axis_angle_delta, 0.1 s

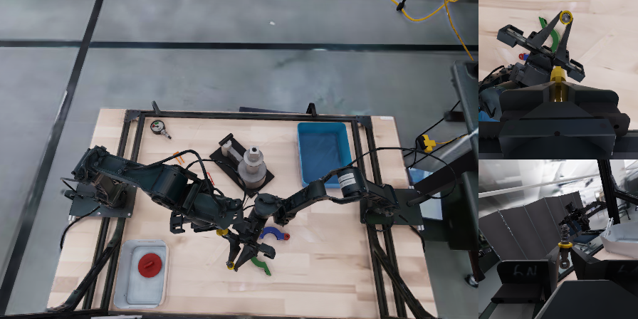R -219 37 155, -88 46 10, 39 84 -38, 16. L -138 78 273, -10 -34 -93, -11 94 -33, 6. Camera -297 23 1031, 42 1 -91, 3 -100 1

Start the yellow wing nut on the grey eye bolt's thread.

right position: 0.0 0.0 0.0; rotation: 0.74 0.62 0.24 0.1; gripper: 0.0
left position: -5.9 0.6 0.4; rotation: -0.18 -0.01 -0.98 8.5; gripper: 0.0
